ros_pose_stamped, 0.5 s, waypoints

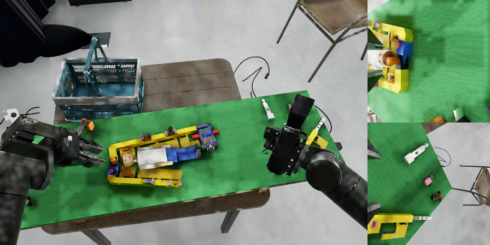R 513 -317 225, 56 -44 -70, -60 -80 2, 61. L 535 213 226, 5 -64 -77, 100 8 0, 27. Camera 143 37 937, 54 -9 -84, -17 -99 0
right_pose: {position: {x: 0.5127, y: -0.3170, z: 0.2252}, orientation: {x: 0.876, y: -0.287, z: 0.364, w: 0.132}}
right_gripper: {position: 0.0611}
left_pose: {position: {x: 0.5355, y: 0.2127, z: 0.2260}, orientation: {x: 0.637, y: 0.692, z: -0.231, w: 0.248}}
left_gripper: {position: 0.0273}

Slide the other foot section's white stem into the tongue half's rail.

right_pose: {position: {x: 0.4964, y: -0.4023, z: 0.2073}, orientation: {x: 0.827, y: -0.374, z: 0.383, w: 0.173}}
right_gripper: {position: 0.0618}
left_pose: {position: {x: 0.5356, y: 0.2124, z: 0.2258}, orientation: {x: 0.637, y: 0.692, z: -0.231, w: 0.248}}
left_gripper: {position: 0.0282}
